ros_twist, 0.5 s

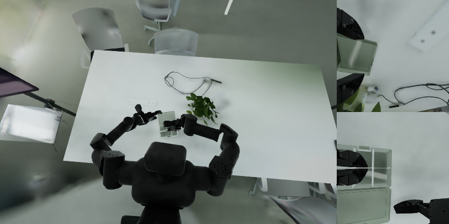R 322 -2 85, -7 40 -91, 98 21 2, 2. L 445 102 76, 41 -58 -71, 41 -58 71, 76. Camera 67 -8 1360, 31 2 -95, 7 -100 0

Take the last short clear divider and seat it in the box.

right_twist: {linear: {x: -0.001, y: -0.005, z: 0.009}, angular: {x: 0.00, y: 0.00, z: 0.00}}
right_gripper: {position: 0.000}
left_twist: {linear: {x: 0.000, y: 0.000, z: 0.000}, angular: {x: 0.00, y: 0.00, z: 0.00}}
left_gripper: {position: 0.077}
